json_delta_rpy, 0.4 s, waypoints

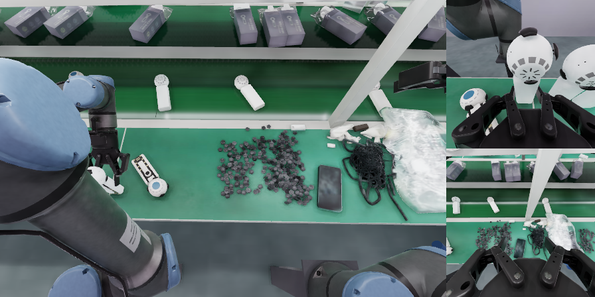R 377 -363 416, 47 -1 -88, 0 -100 1, 88. L 285 376 76, -82 -1 -57, -2 100 2, 50. Camera 77 0 752, 44 2 -90, 2 -100 -1

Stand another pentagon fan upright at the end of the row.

{"left": {"position": {"x": -0.5, "y": 0.3, "z": -6.8}, "rotation": {"roll": 0.0, "pitch": 0.0, "yaw": 0.1}, "grip": 0.84}}
